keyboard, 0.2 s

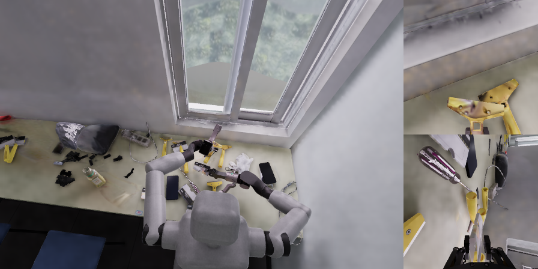R 47 1246 514, -88 34 34, -30 -94 15, 22. L 92 1257 698, 24 84 48, 89 0 -45, 20. Camera 1328, 1 84 54, 100 -1 0

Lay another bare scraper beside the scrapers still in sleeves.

R> f1 s1 x2 L> a11 w20 q5 x20
